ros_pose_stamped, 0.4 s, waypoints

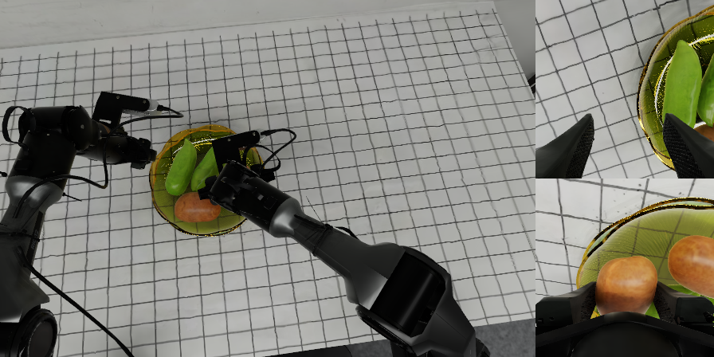R 375 29 71, 34 2 -94, -15 99 -3, 63. L 440 224 133, 23 -8 -97, -32 -95 0, 58. Camera 145 -3 751, 32 -4 -95, -13 -99 0
right_pose: {position: {x: 0.3748, y: 0.0292, z: 0.0711}, orientation: {x: -0.076, y: 0.982, z: -0.002, w: 0.172}}
right_gripper: {position: 0.0632}
left_pose: {position: {x: 0.4396, y: 0.2237, z: 0.1332}, orientation: {x: 0.979, y: -0.163, z: 0.123, w: 0.021}}
left_gripper: {position: 0.0583}

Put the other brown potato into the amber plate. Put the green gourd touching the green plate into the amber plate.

right_pose: {position: {x: 0.3787, y: 0.0346, z: 0.0561}, orientation: {x: -0.074, y: 0.980, z: 0.005, w: 0.184}}
right_gripper: {position: 0.0335}
left_pose: {position: {x: 0.4391, y: 0.2239, z: 0.1371}, orientation: {x: 0.978, y: -0.163, z: 0.127, w: 0.020}}
left_gripper: {position: 0.0589}
